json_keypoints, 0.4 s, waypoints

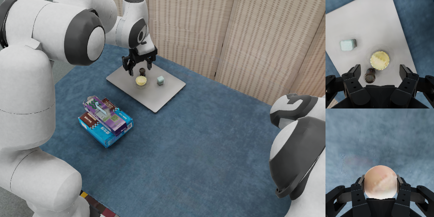R 573 -246 72, -2 15 -99, -98 -20 -1, 50. L 593 393 98, 0 0 -100, -88 48 0, 72. Camera -62 -162 943, 51 34 -79, 56 -83 0
{"right": {"points": [575.1, -264.0, 190.5, 607.2, -238.6, 72.3, 538.4, -252.5, 71.5]}, "left": {"points": [593.3, 392.6, 217.9, 552.9, 414.6, 98.0, 633.0, 370.5, 97.8]}}

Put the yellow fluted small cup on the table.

{"right": {"points": [574.0, -263.9, 204.4, 601.9, -237.5, 86.3, 539.5, -249.8, 86.0]}, "left": {"points": [590.2, 391.6, 220.8, 549.8, 413.5, 100.8, 630.1, 369.5, 100.7]}}
